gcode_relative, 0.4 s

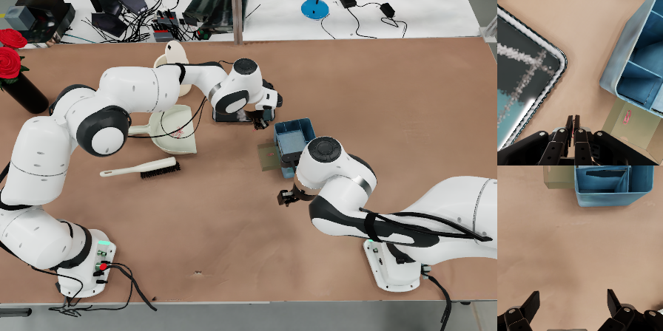R 113 -196 186, 0 -1 -100, 19 -98 1, 88. L 459 -74 75, 1 -12 -99, -82 -57 6, 6. Camera -192 -29 1141, 41 -1 -91, -2 -100 0

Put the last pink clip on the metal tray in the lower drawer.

T1 G91 G1 X0.0 Y0.0 Z0.0 A0.0 B0.0 C0.0 S88.7
T2 G91 G1 X-50.9 Y-28.7 Z-0.7 A-4.1 B-2.6 C-9.3 S0.2
